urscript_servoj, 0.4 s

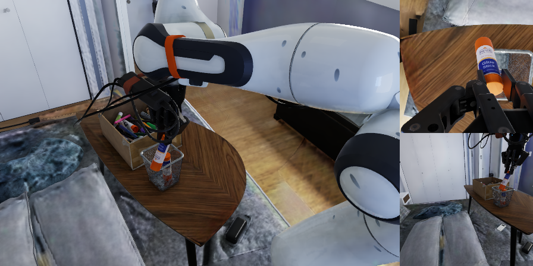R joints -14 -26 21 -127 19 104 84, 426 122 215, 1 17 -99, 99 11 3, 26. Camera -141 433 739, 63 -47 -62, -59 -80 1
servoj([-0.2510, -0.4583, 0.3638, -2.2230, 0.3377, 1.8183, 1.4671])
rq_move(181)

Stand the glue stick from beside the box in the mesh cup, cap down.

servoj([-0.3011, -0.3135, 0.5493, -2.0349, 0.0355, 1.7617, 1.7291])
rq_move(255)
